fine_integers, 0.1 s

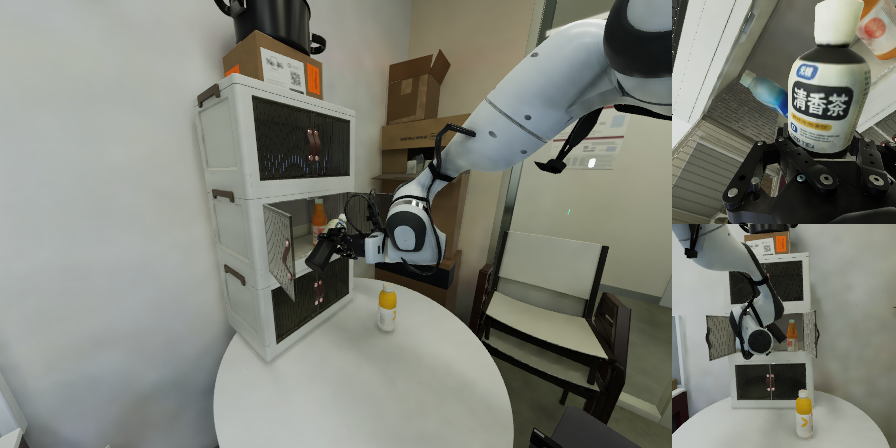R 729 33 378, 86 50 -13, 21 -56 -80, 66. Camera 164 339 612, 82 -51 -25, -53 -85 -1
72899,3297,37832,-18227,3771,-12191,6591

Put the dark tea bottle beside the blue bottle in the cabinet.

75991,1964,41172,-17595,4614,-11994,2572
